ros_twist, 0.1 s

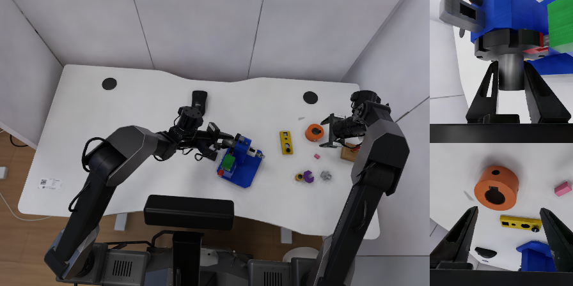R 465 -384 65, 20 27 -94, -98 3 -20, 73. L 395 -59 93, 22 -85 -49, -65 24 -72, 26. Camera 40 -35 947, 37 2 -93, 9 -100 1

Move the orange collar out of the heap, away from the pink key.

right_twist: {linear: {x: -0.021, y: -0.010, z: 0.005}, angular: {x: -0.13, y: -0.22, z: 0.67}}
right_gripper: {position: 0.074}
left_twist: {linear: {x: 0.000, y: 0.000, z: 0.000}, angular: {x: 0.00, y: 0.00, z: 0.00}}
left_gripper: {position: 0.014}
